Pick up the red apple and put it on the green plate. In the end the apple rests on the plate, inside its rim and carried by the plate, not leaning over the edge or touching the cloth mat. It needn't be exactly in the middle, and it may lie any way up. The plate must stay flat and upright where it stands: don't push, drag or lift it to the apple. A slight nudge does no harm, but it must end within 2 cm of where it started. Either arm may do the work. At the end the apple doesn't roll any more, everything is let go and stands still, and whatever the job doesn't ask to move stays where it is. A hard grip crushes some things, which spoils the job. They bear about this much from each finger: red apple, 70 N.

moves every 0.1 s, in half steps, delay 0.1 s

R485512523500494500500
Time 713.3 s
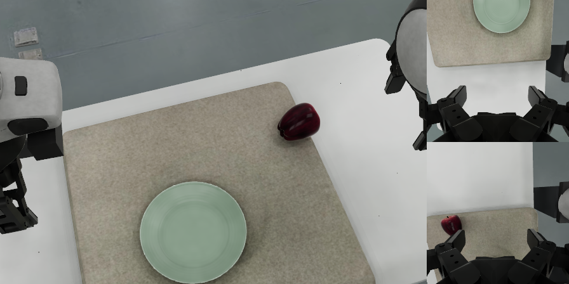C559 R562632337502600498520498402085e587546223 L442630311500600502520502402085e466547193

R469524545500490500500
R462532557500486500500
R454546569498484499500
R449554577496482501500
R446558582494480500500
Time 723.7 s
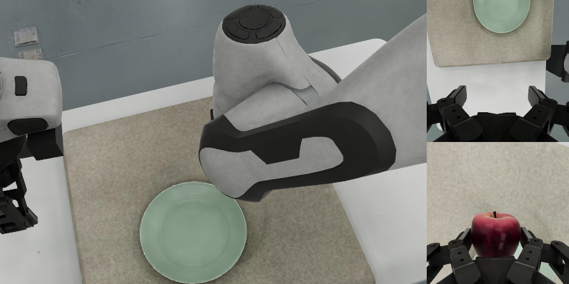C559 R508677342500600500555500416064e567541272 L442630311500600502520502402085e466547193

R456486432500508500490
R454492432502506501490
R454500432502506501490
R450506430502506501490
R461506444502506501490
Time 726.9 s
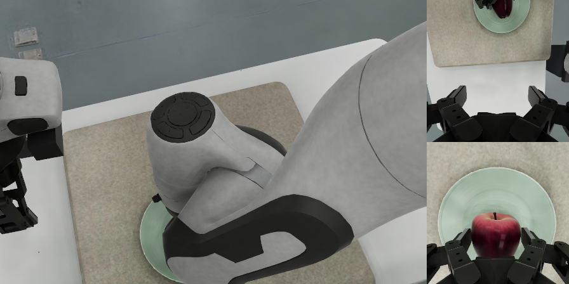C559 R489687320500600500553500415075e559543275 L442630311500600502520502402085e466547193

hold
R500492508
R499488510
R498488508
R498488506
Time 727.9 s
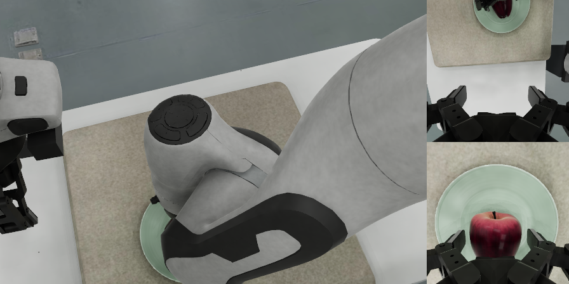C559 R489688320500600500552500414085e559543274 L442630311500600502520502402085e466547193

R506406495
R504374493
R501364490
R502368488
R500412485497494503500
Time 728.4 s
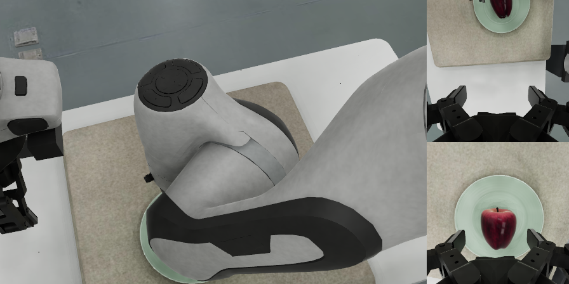C559 R489671321501600501550500414085e566540265 L442630311500600502520502402085e466547193

R501456484495494503500
R500492485493496502500
R500510485491496501500
R500514485491496501500
R500514487491496501500
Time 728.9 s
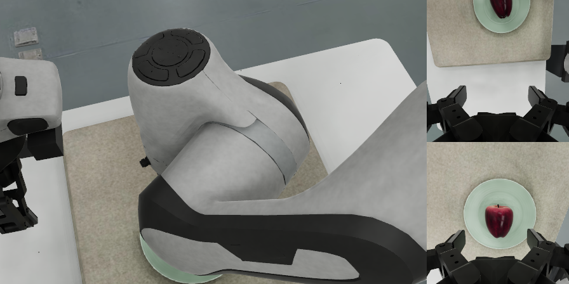C559 R489661321501600503551502414085e571539257 L442630311500600502520502402085e466547193

R499514489494496500500
R500512494
R499508498
R500504500
hold
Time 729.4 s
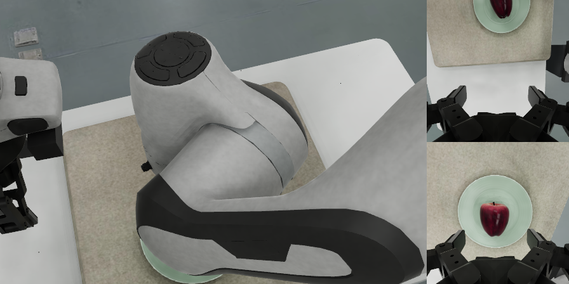C559 R489663319501600499553499415085e570539258 L442630311500600502520502402085e466547193

R501498504
R499498504
R499498504
hold
R498498501
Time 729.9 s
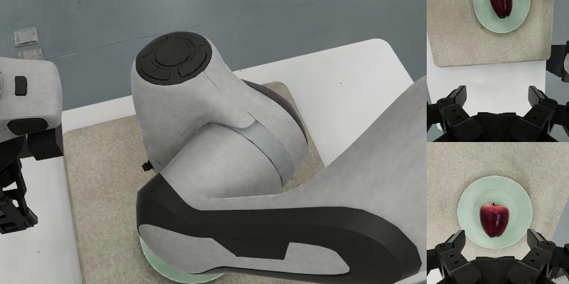C559 R490663319501600499552499415085e570539258 L442630311500600502520502402085e466547193

R498498501
R498498501
R498498501
R498498501
R498498501
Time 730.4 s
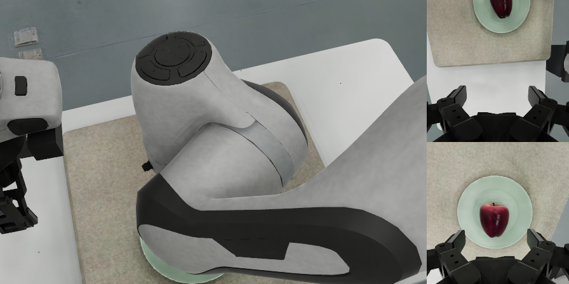C559 R490663319501600499553499415085e570539258 L442630311500600502520502402085e466547193

R498498501
hold
hold
hold
hold
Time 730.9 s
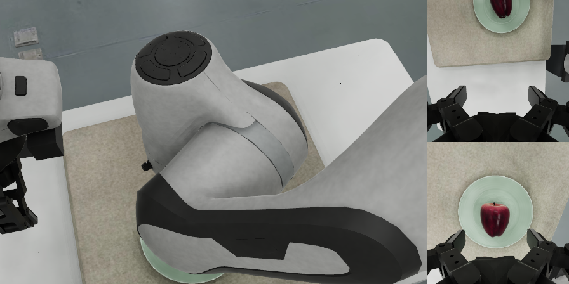C559 R489663320500600500553500415085e570539258 L442630311500600502520502402085e466547193

done
